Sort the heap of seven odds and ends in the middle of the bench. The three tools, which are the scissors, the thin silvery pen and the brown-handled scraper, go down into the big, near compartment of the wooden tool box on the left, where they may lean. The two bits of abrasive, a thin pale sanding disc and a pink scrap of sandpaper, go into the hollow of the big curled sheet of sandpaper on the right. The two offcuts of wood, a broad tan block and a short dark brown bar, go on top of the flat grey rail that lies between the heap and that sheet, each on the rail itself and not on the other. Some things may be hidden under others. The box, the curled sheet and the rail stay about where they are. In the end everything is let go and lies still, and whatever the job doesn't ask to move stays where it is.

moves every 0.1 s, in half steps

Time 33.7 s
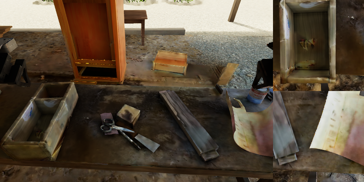C538 R594569337502590544600498499090 L417567338500589546600500500090

R469504504501496506500 L521508504501502491500
R440508509503494514500 L544516509501506484500
R390530516506488525500 L584540518503512469500
R359544520507488533500 L614554525506514457500
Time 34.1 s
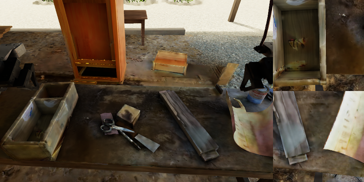C538 R583573338494590543600504506090 L423573339508590543600493496090

R337554525510488540500 L630566531510516447500
R332550533514490545500 L636562536515514443500
R332544540518492547500 L623548541517512447500
R332536545519494548500 L615532542518510450500
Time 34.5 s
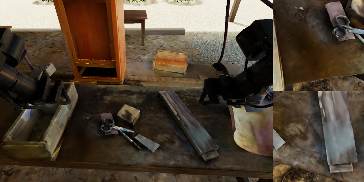C538 R557586339474588541596521516090 L442588341532586540595470489090

R342524547519494548500 L587510541519506460500
R351518548519496545500 L567498536517504466500
R384510545516498538500 L542488527514502478500
R408502536513498532500 L527484517510502485500
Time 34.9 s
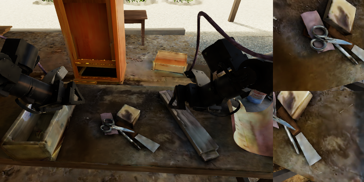C538 R537593343458580543591536522090 L450591345543578544590459485090

R446488529511500524500 L517484511506502490500
R468484520509500515500 L513488506505502492500
R481488512505500510500 L512490503503502492500
R487494506503500507500 L512492500502504494500
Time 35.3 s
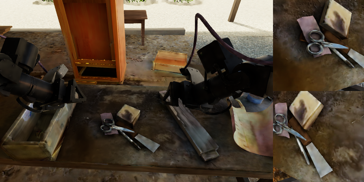C538 R533591346454576546589540523090 L451590346545577546589457485090

R488496504503498507500 L510492499
R489498502 L507494500
R490498501 L504496500
R493498500 L502496501
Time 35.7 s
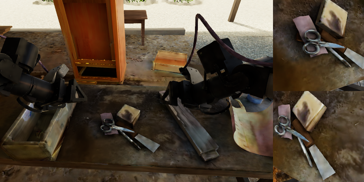C538 R532591346452574547588542523090 L452590346547576545588455483090

R496498500
hold
hold
hold
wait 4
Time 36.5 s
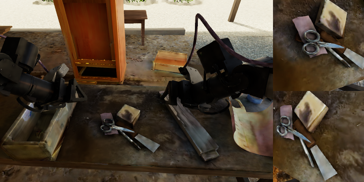C538 R531591346451574547587543524090 L452590346547575545588455483090

hold
hold
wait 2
R480516516501492491500
R459532531501482484500
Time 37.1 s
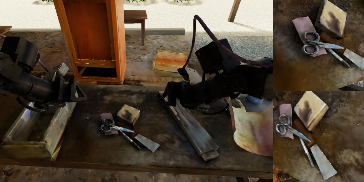C538 R530593346452575544587542525090 L452589346547575546588455483090

R425552559504464472500
R404552584511452464500
R390552598516442460500
R391558597518438457500
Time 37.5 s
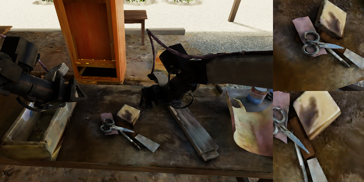C538 R515604357455583534586530541090 L452589346547575546588455483090

R395564590516438453500
R402570583514436452500
R417570571510440452500
R434568560507446452500
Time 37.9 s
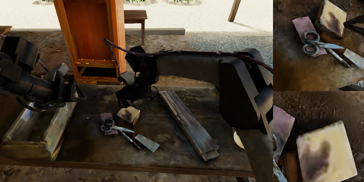C538 R492617375463589527570508571090 L452589346547575546588455483090

R463556536502458459500
R485544516499466464500
R513528494494478472500
R522516488494488480500
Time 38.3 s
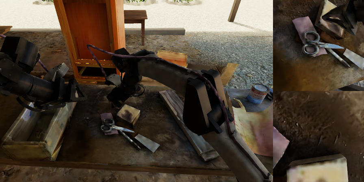C538 R485622381469592524559499581090 L452589346547575546588455483090

R528512482494494484500
R521508490496496488500
R516504494498496492500
R513504494498498492500
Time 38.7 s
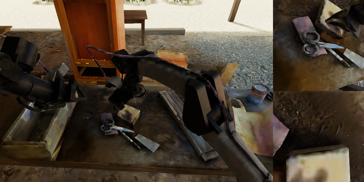C538 R487623379473594521557498582090 L452589346547575545588455483090

R510502499
R506500502
hold
R502506501
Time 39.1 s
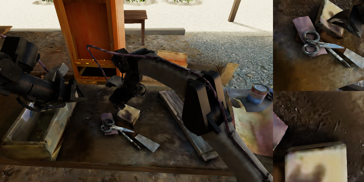C538 R488623379474594521557497582090 L452589346547575545588455483090

R503508499
R500504500
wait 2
R498518499498500499500
R499538497493502496500
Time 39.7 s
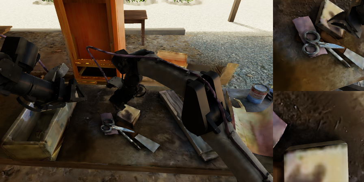C538 R488624379475595521557497582090 L452589346547576546588455483090

R500548496492502495500
R502552494492502495500
R505540489492502495500
R503528492495500497500
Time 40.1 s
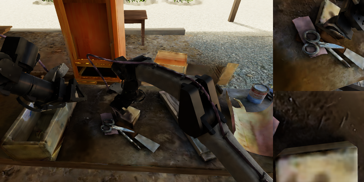C538 R489631378478596517557498582090 L452589346547576546588455483090

R503530492495500497500
R503538492493502496500
R503534492493502496500
R500524496
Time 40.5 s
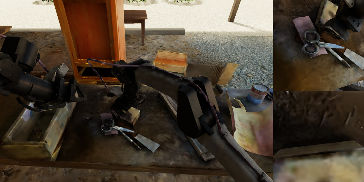C538 R489635378480597515557499582090 L452589346547576546588455483090

R499508497
hold
R500500496
R500500496
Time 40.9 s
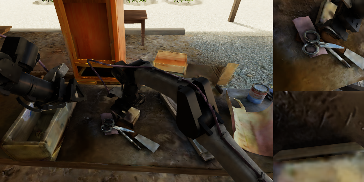C538 R489636378480597515557499582090 L452589346547576546588455483090

hold
hold
R499500497500500500460 L500500500500500500460
R499500497500500500460 L500500500500500500460
R499500497500500500460 L500500500500500500471
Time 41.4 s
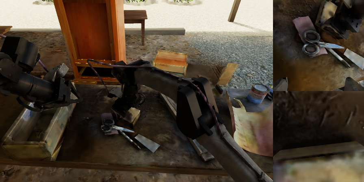C538 R489636377480597515557499582079 L452589346547576546588455483048

R498500499500500500460 L500500500500500500491
R498500499500500500460 L500500500500500500495
hold
R498440499507500507490
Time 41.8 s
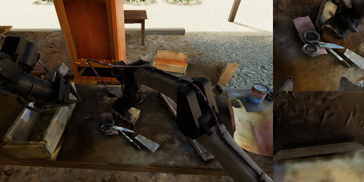C538 R489636377480597515557499582079 L452589346547576546588455483041

R498380499513500513490
R511338502518504516490
R516300515525506521490
R569326530518524516490 L511512502493484500500
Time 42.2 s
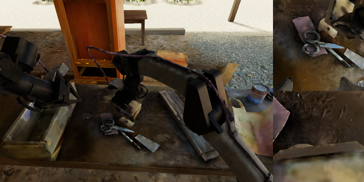C538 R491620376476595519558498581079 L452590346547576545588455484041

R621372541511542509490 L522524507487470499500
R669432551502556504490 L539546513475446498500
R689466564502564504490 L545566519464424496500
R683478567508564505490 L545584522457406496500
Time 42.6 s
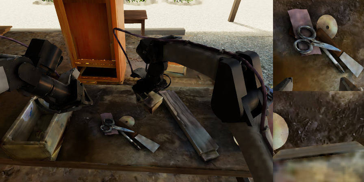C538 R517615380484597520578500563079 L462595346538582543589456505041

R667476569516562508490 L539588525457396496500
R643484565520554510490 L536578530459390498500
R629496565522550510490 L539564536463386498500
R596494558521538508490 L544554535463386498500
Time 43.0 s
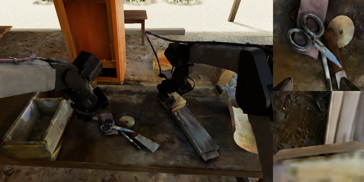C538 R542621385491597522593500538080 L473608350520592535576463553041

R569488551522530507490 L546558525461388499500
R534468543522518507490 L539556510461396501500
R514460535520510506490 L531552500463406502500
R503452528518504505490 L515540491469424504500
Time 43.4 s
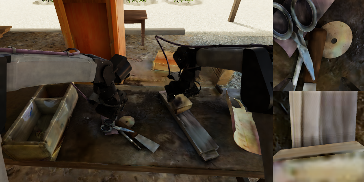C538 R548625388493597525596500529080 L485615356509596525544474586041

R503452525518502505490 L503532488472440506500
R504452524517502504490 L487522483480460506500
R505452522516502505490 L481518481486474508500
R503456518514502504490 L479514477487484509500
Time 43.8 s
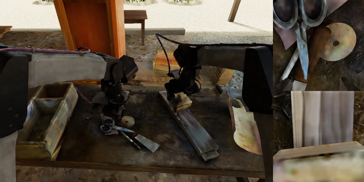C538 R548622389492595529596500528080 L487617356505598520527480594041

R500468514511500502490 L481514481490490508500
R501484510 L484512485492492509500
R501498506 L485512486493494507500
R502502504 L486512489493496507500
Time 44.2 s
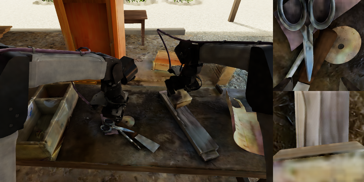C538 R548618390491594532596499528080 L486618355503598517525482595041

R502502504 L489510491495498504500
R502502504 L493506496
R501502503 L497502498
R501502503 L497502498
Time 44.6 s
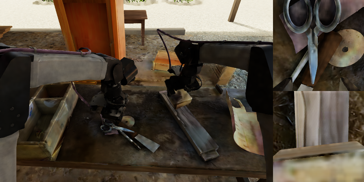C538 R548618390491594532596499528080 L485618354502599516524484596041

L497502498
hold
R501504503
R502504501
R502506501
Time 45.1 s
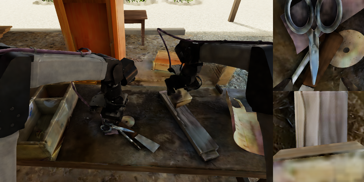C538 R548618391491594533596499528080 L485618354501599516524485596041

R501508498
R499508497
R499508497
R499508497 L502498504
R499536497491500499490 L510518504498500503500
R499566497486500496490 L517538506491500506500
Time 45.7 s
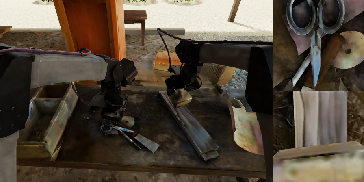C538 R548619391491594532596499528080 L485620354501599515525486596041

R499578497483500496490 L515556507489500510500
R502574494483500496490 L513562506487498509500
R500540496491500499490 L506550502490498508500
R499510502 L507538507494498506500
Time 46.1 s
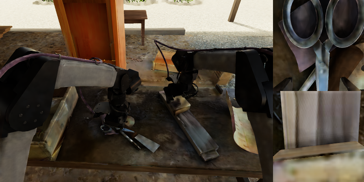C538 R548629391493597525596499528080 L485630354495600507525495597041

L508530510495498504500
L508528510495498504500
R499504497 L506518509
R499506497 L506508506
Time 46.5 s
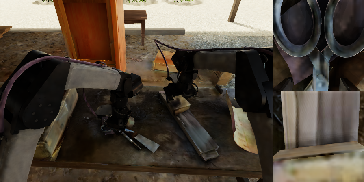C538 R548629391493596526596499528080 L486634354493600504525498597041

R499506497 L504500505
R499504497 L504500505
R501504498
R501504498
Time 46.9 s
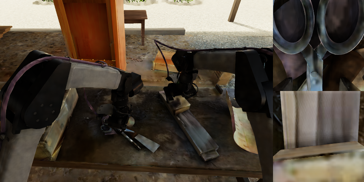C538 R548629391493596525596499528080 L486634355494600505524497597041

R500504496 L498504496
R500504496
R500502496
R499502497
R499502497
R499502497
R501502498
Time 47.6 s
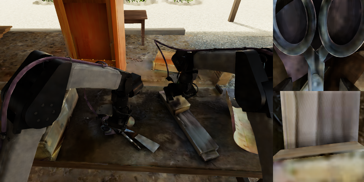C538 R548629391493597525596499528080 L486634355493600504524497597041

R501502498498500499514 L501500498500502500460
R501502498498500499511 L501500498500502500460
R501502498498500499510 L501500498500500500483
L500500500500500500486
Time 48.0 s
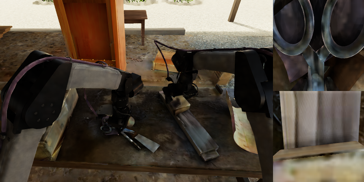C538 R548630391493597525596499528089 L486634355493600504524498597015

L500500500500500500486
L500500500500500500486
L500450500506500494490
L502402501513500491490
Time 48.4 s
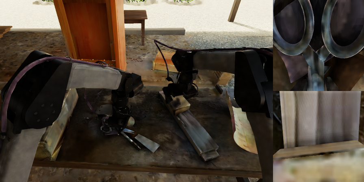C538 R548630391494597525596499528089 L486634354493600504524498597015

R500446500508500503500 L498362503522500483490
R500390500517500504500 L499328509532500475490
R468366491523500508500 L462326507529524485490
R433346486531498510500 L422346500518548502490
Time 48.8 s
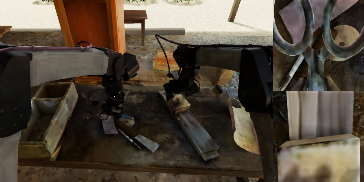C538 R548621390493596528596499528089 L485612354501599516528484595015

R383396471529498511500 L378384494508570517490
R340460453521496508500 L351404495507580526490
R323500442512498508500 L334430492509588527490
R331510442507502507500 L330454484509594527490
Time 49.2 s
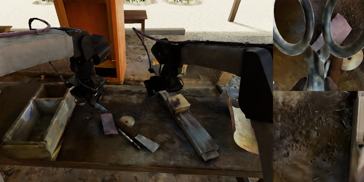C538 R526613383487593535594500534089 L465600354498598518554486583015

R341504456509506508500 L330476484508596529490
R343504464509508508500 L334484492509600527490
R339504462510508506500 L341492501513602527490
R339506455508508505500 L344496507517604525490
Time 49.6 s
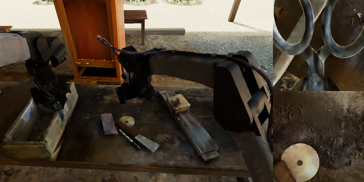C538 R499615376483591538593502536089 L436600349493598516583497555015

R356518454507508504500 L362506512519598522490
R377532455505508503500 L381514519520594520490
R419536467502508501500 L417510526521578516490
R446532480503508499500 L443500530521564511490
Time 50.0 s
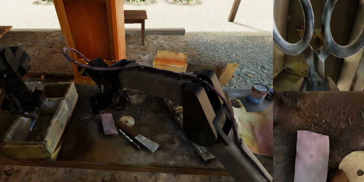C538 R474620367480590540592504538089 L412606346491598517598506517015

R475516491503508499500 L471484534525544506490
R491500499504508500500 L488480533522530502490
R499494502504506500500 L496480528521518501490
R499492502504506500500 L498480525519512500490
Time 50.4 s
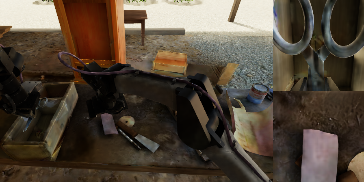C538 R472622367481590540593503536089 L410607347493598521600507504015

R499492502 L498480522519506500490
R497492501 L499480521517504499490
R498494503 L498480518515502498490
R498494503 L498482515513502499490
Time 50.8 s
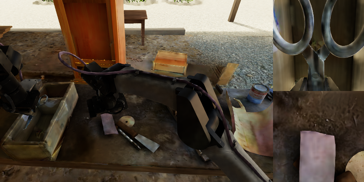C538 R472622367483590541594503534089 L410605349494596526600506501015

R497494501 L498490511507500500490
R497496501 L500496504
R496496500
R496496500
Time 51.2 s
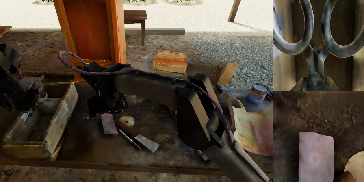C538 R473622368483589542594502533089 L410604350494596529600506501015

R496496500
R497498498
hold
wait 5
R495516504498500499483 L501526498491500499490
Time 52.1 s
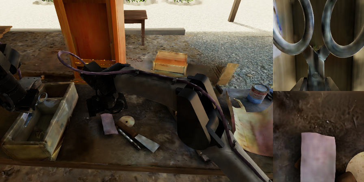C538 R472621367482589542594503534085 L410604350494596529600506501015

R490532505498500496483 L501554498482500495490
R490544508496500495491 L500588496469500492490
R498560503494500491500 L500614496460500491490
R507564500490500489500 L500612496462500492490
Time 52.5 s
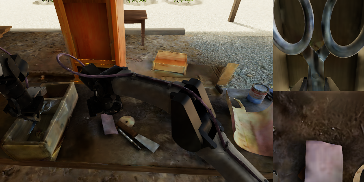C538 R469624369482589543594503534073 L410614349497599516600503501015

R507558500492500490500 L501600498467500493490
R505550503493500493500 L498570503477500495490
R507548504494502494500 L497550508483500496490
R507546504494502494500 L497526508491500499490
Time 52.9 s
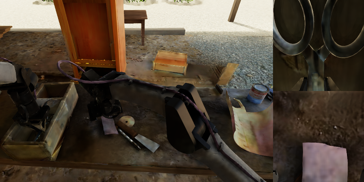C538 R469631370484590541594501534073 L410628349500600501600500500015

R508548505494502494500 L500514504
R508536505496502495500 L500508500
R510528504496502495500 L500508500
R508518503 L497508501
